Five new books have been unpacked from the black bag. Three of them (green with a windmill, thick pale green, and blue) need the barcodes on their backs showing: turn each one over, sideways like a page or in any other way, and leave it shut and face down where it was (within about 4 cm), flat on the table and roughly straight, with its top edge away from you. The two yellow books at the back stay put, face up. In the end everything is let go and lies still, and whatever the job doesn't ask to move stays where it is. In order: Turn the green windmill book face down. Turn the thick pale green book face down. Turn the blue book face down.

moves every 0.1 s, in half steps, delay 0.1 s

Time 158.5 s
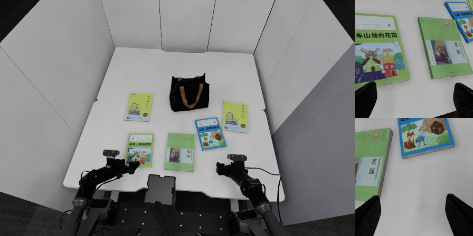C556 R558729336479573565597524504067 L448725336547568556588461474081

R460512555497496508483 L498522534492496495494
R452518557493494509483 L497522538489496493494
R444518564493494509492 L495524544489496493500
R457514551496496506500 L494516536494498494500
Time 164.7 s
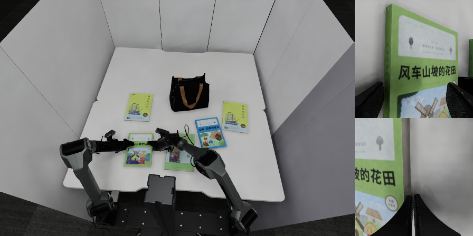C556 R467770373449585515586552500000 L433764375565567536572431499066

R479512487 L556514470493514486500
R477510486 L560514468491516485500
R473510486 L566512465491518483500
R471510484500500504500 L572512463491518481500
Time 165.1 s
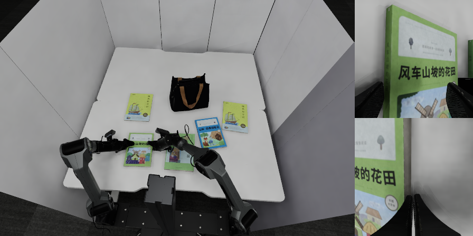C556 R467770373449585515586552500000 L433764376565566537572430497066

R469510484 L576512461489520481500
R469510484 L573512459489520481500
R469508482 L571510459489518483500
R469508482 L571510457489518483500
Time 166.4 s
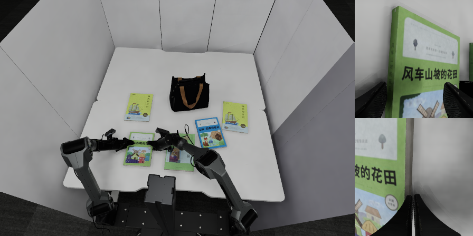C556 R467770373449585515586551500000 L433763378565567535572431499059

R469510482 L578418461488524495474
R469510482 L583426452486524507476
R469510482 L591442448485524517487
R469510482 L589460448484522523493
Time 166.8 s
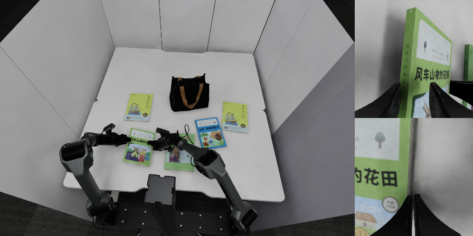C556 R467770373449585515586551499000 L433753379556576534581441499025

R469510482 L587472448482520527500
R473508484 L583478448482516529500
R477508486 L581480450484512533500
R479510487 L577480453488508533500
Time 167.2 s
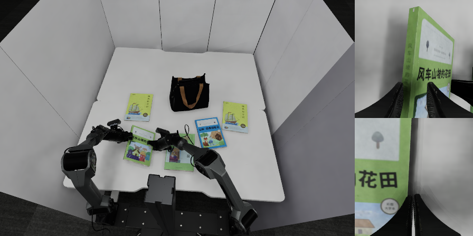C556 R467770373449585515586552499000 L437746379536587533593462499024

R483508491 L575480457490504535500
R487508493502498502500 L582476462502500530500
R490508495 L588470468512498527500
R494508496502498500500 L594474474522498523500
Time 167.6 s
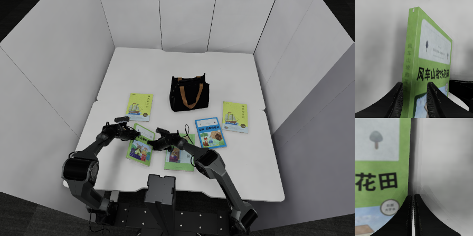C556 R467770373449585515585552499000 L444738378516590539599483498024

R498508498 L593482480529496520500
R522492499 L583496484527500520500
R548476497 L575504487524502522500
R554472498 L557512488515502519500
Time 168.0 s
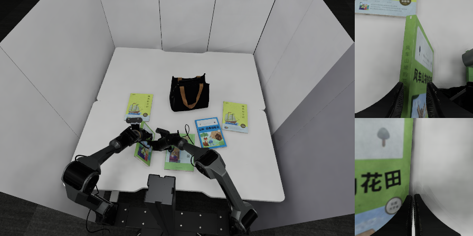C556 R469769371449585513586551502000 L457732377504583555600498497023

R567464510 L543518489511502521507
R575458515502506502500 L540520491512502523507
R585458514502506502500 L543522491512504525500
R563470512 L534522492507504518500
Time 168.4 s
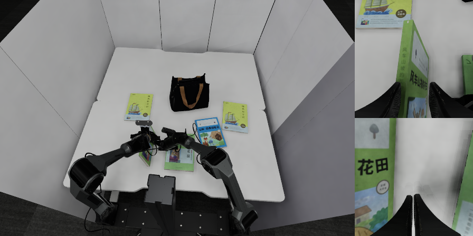C556 R478765371449585513586551501000 L463732377494578562599510497029

R565476508 L532524492505504518505
R575480505 L532526492505506522505
R588480502 L536528492506506526500
R571484505 L530526492503506518500
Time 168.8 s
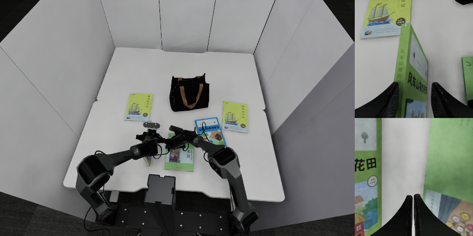C556 R490761372449585514586552501000 L468732376486572568597524496033

R573486505 L524528492503506520500
R578488503 L522530493503506522500
R588488500 L526532492506506526500
R570490501 L525532490503506518500
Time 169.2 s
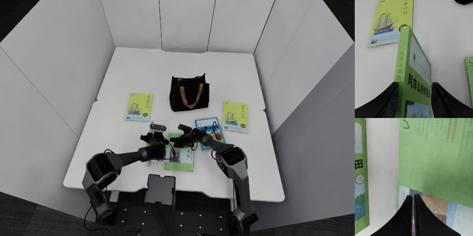C556 R502759374449584515586552501000 L471733377477566572593537496034

R570492499 L523532490501506520500
R576492497 L521534491501508522500
R584492494 L523538490502510526500
R560492498 L518514495503508518500
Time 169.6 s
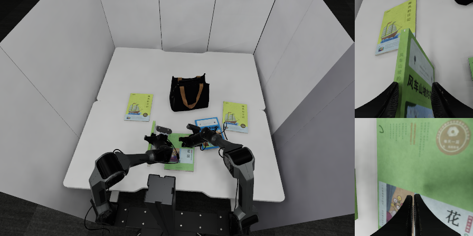C556 R514758374448584516585552501000 L473734377471558576587549495034

R532494498 L514492497505504510500
R512494497 L502494496500502502514
R506496496 L492498497500502500514
R504496494 L482500497499502490527
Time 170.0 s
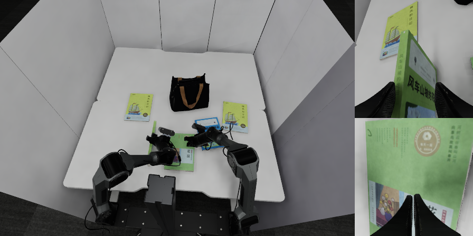C556 R517758374448584516585552501000 L474734376469556577585553495044

R504496496 L470500498499500480521
R504496496 L470502500498500470530
R504498498 L470504502498498466521
L480512501498498464515
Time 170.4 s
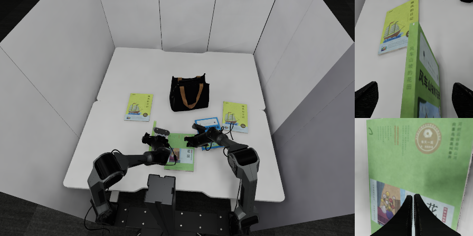C556 R517757373448584516585553500000 L468735376474561575590543497087

L490518499498500464507
L500512498498502474500
L512508497498502474487
L518504499498500474487
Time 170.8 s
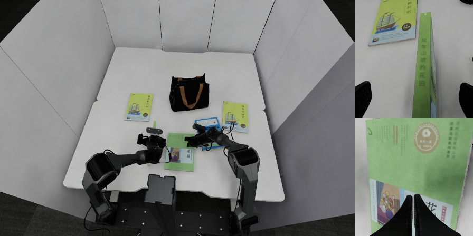C556 R518757373448584516585553500000 L466738376482565574596529498087

L520504499500500476493
L520502499501502484460
L520500497499502490460
L520500497500504494460
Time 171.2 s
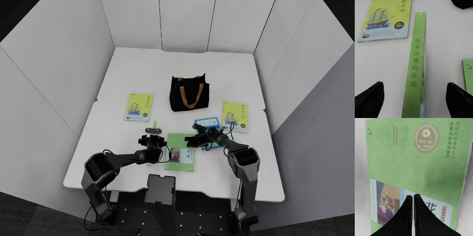C556 R518757373448584516585553500000 L468738377487566574598520499056

L520500497500504496460
L518500497500504496467
L516502497500502496486
L512502495500502496487
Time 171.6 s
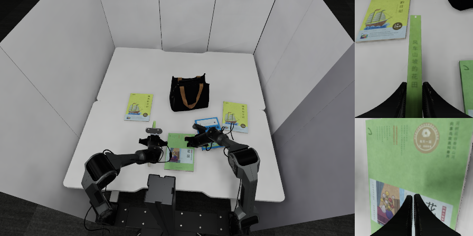C556 R518757373448584516585553500000 L469738377488566574598519499014

L512502495500502496487
L512502495498504498487
L512502497
L512502497
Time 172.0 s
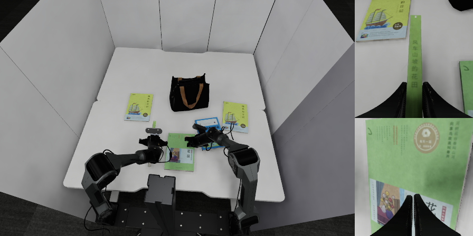C556 R518757373448584516585553500000 L469738377488566574598519500014

L512502497
L510502497
L506502498
L504500500
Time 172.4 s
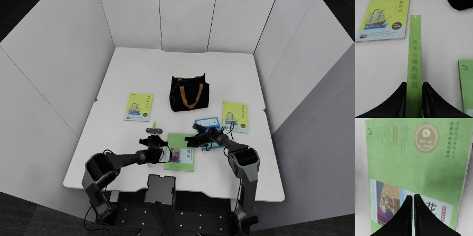C556 R518757373448584516585553500000 L470738376488566574598519499014

hold
hold
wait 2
R504488498500502504514 L500482500500500500490
R508474493499504510506 L498462500500500504490
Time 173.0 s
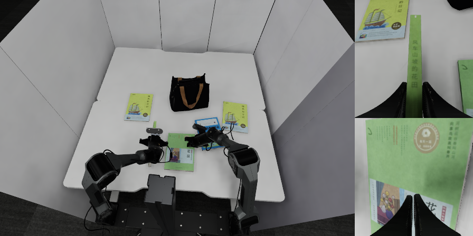C556 R518757373448584516585553500002 L470738376488566574598519498014

R511470491499504514515 L484450501501502514490
R511472491499504514513 L468442502503500522490
R511478489499504514533 L432446509508498534490
R509482489499504516527 L407454512511496541490
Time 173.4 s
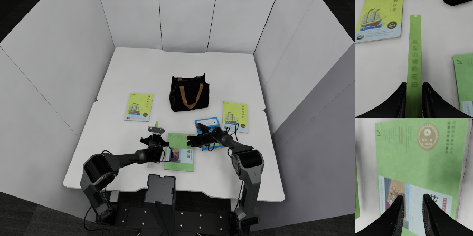C556 R520753372443580517581559497025 L471735375489569572597524493014

R509488489499504516536 L389474512511494543490
R509490489499504516525 L380488510511494547490
R505494492501502510511 L402486511511494537490
R504498494501502510512 L411494512510494533490
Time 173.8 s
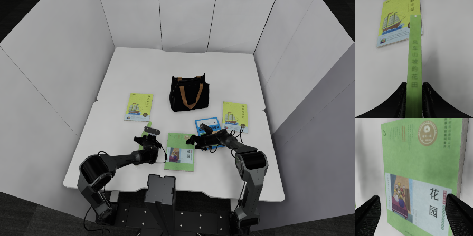C556 R522751371437575519576565494068 L459736375477565573590542491014

R505500492501502512511 L415504512512496533490
R507506491501504516506 L421514511512496529490
R507510489501504516500 L433522511512494523490
R504508494501502512500 L455516511511492517490
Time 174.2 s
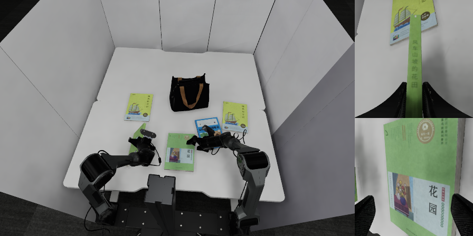C556 R524751370432571521571570493079 L451740375471561574584553489014

R500506496498500506500 L473510510511492511490
R498506496 L474506506509492509514
R498508496 L476504504507492510508
R498508496 L482508501505494510522
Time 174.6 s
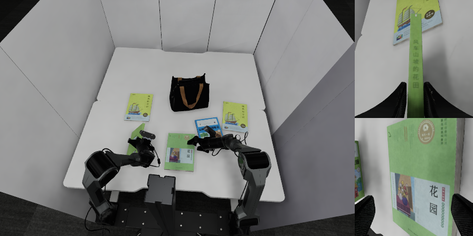C556 R524751370430568523569572493079 L450743376469558576583555491020

R498508496 L486510501505494512517
R498506496 L492518503507494512527
R500504498 L496522504509492513519
L498526506511492513526
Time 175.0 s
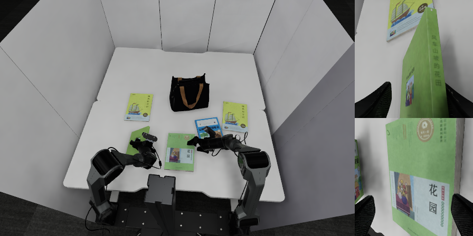C556 R524752369430568521568573493079 L452750375468559574581558489057

L499528508513494513519
L491528509513494511528
L485526511513492507520
L487522513514492505509
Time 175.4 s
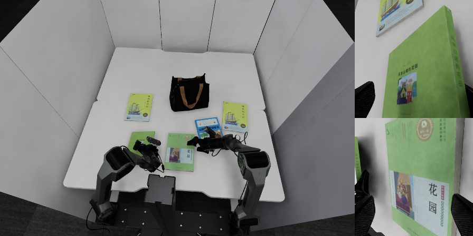C556 R524752369430568521568573492079 L454759374466558574579560489094

L493516513514494505500
L493500515514494505500
L499490512512494505500
L505490508508496505500
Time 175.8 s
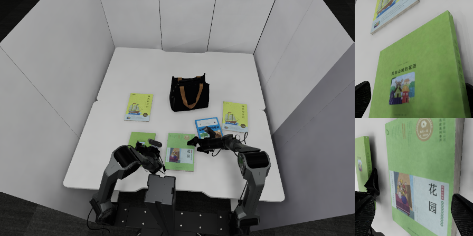C556 R524752369430568521568573492079 L456762375465556575579561492094

L508490505508496505500
L500490504507496508500
L496490502507496508500
L494490502507496508500
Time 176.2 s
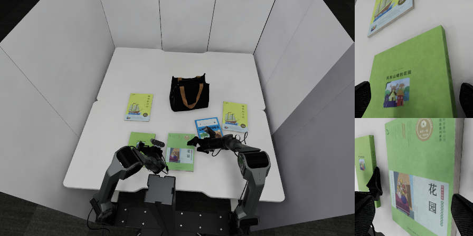C556 R524752369430568521568573492079 L459762375466556576580560492095

L498490502505496508500
L500490504505496508500
L496490504505496510500
L490490503507496508500
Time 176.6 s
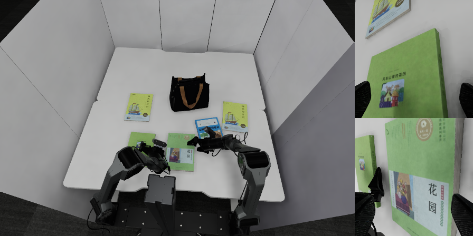C556 R524752369430568521568573492079 L462762375466556576580560492095

L484490503507496508500
L480490503507496508500
L480490503507496508500
L480490503507496508500
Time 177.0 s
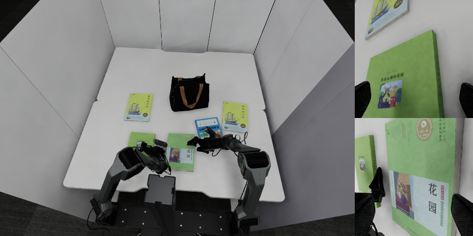C556 R524752369430568521568573492079 L462762375465555576579560492095

L482492503504496506500
L486492503504496504500
L490494503
L492498501
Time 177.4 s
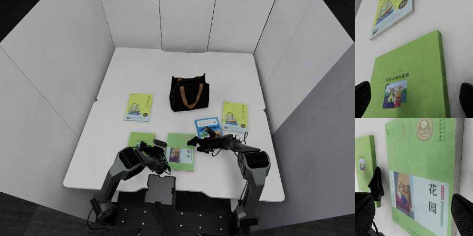C556 R524752369430568521568573492079 L461761375463553576578562494095

L494500500
hold
hold
hold
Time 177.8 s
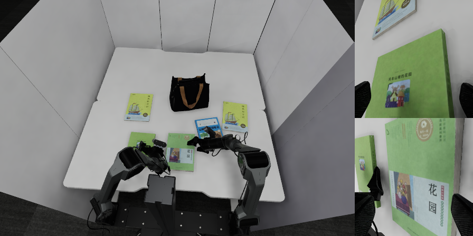C556 R524752369430568521568573492079 L460761375462552576578563495095

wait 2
L500500498487500491500
L498500496475498480500
L501500492466498470494
L505498488464498466494
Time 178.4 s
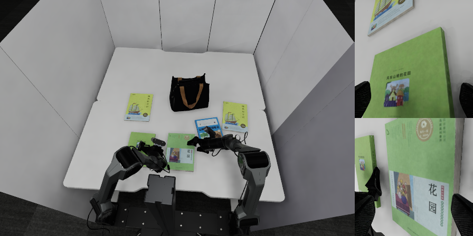C556 R524752369430568521568573492079 L460761375465560572581558492093

L511500483464500464484
L519498483463500462486
L527498482465500460476
L535494484467500458482
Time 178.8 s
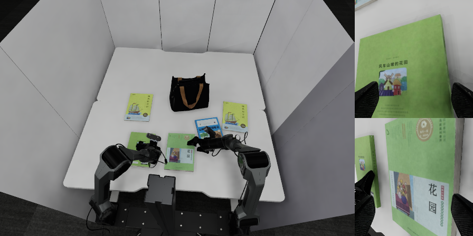C556 R524752369430568521568573492079 L459762373475578557591540485072

L545490487471500456474
L549488491473502454481
L554486494475502454474
L558482498479502451481
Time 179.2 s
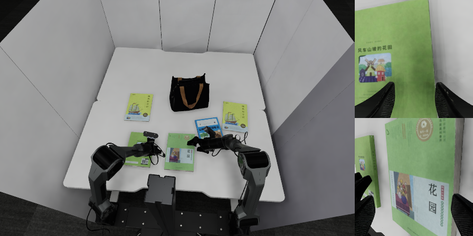C556 R524752369430568521568573492079 L462763369492593537597515483032

L562480504481500449478
L565478510483500449485
L565476516487498449490
L563476520489498449500
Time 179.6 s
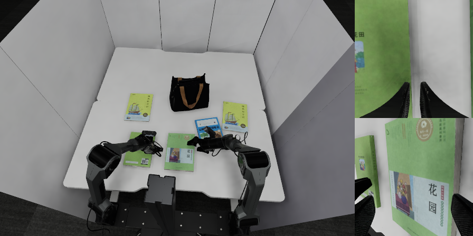C556 R524752369430568521568573492079 L469763366515597521598488486006

L558480524491498453495
L550484527493498458500
L542486525494500466500
L529486520499500478500
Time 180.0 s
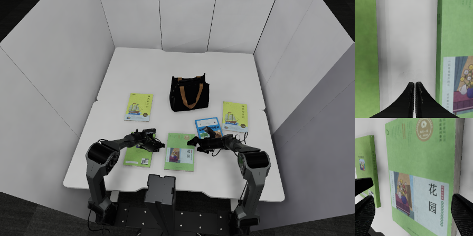C556 R524752369430568521568573492079 L476761368535593515594466490000

L523486520501500482500
L521488521501500482500
L524490524501500478500
L524488526501498478500
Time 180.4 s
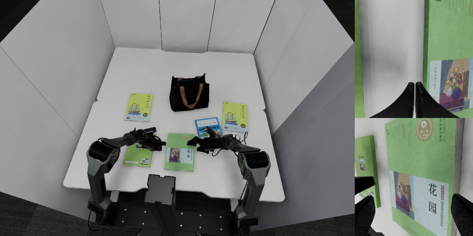C556 R524752369430568521568573492079 L479761369544589511590456492000

L522488525501498480500
L515488521503500488500
L511488517506500494500
L507490516506500496500
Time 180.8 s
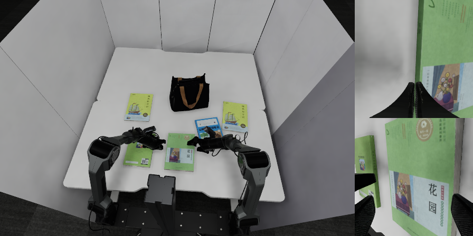C556 R524752369430568521568573492079 L481761371552585510586448495000

L507490516506500498500
L505490516508500497500
L505490516508500497500
L505492514506500498500
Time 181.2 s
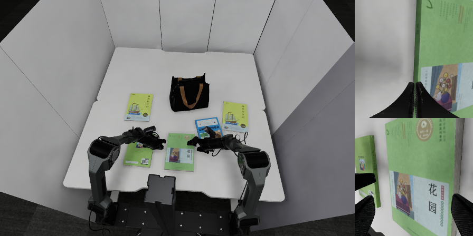C556 R524752369430568521568573492079 L482761371552585510585448495000

L503494512
L501496508
L498500504
hold
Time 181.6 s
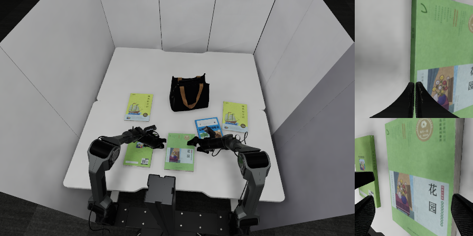C556 R524752369430568521568573492079 L482760372554584511584447494000

R504524502 L504526502
R508550503 L510550503
R506562504 L508564501
R502562502 L508564497
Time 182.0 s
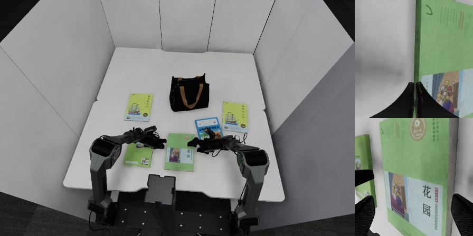C556 R524756369430568520568573493079 L483764373554584512584447494000

R498546502 L512546493
R494534500 L515532489
R482520499 L525520486
R472514500 L535520484
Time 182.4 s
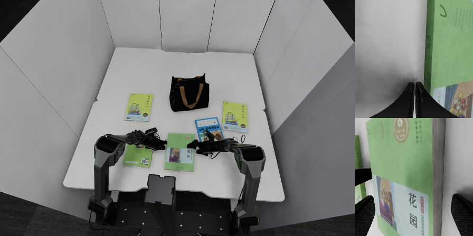C556 R524762370429567521567574493079 L484769374554583514584446494000

R463512492500496502500 L538518473494506500500
R463512488498494504500 L534518464490508499500
R461510485498490506500 L533518460488510499500
R461510483496490506500 L533516460490510499500
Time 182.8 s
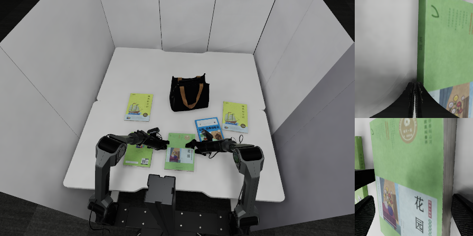C556 R522762370429567522567574493079 L486769375554583515584446493000

R457510481497488508500 L537516455488512497500
R450510477497488510500 L541516449488514495500
R446510474495486512500 L545516447486514495500
R440508470495484512500 L548516443485516493500
